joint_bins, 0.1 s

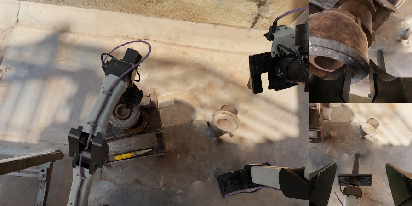R joints -12 86 111 -88 -6 -10, 275 -355 670, 46 2 -89, 0 -100 -2, 87. L joints -33 147 140 -85 0 -58, 374 32 414, -3 2 -100, 41 -91 -3, 28. Camera 100 16 1328, 27 -7 -96, -24 -97 0

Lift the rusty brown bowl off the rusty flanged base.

128 128 128 128 128 128 255 128 128 128 128 128 128 0
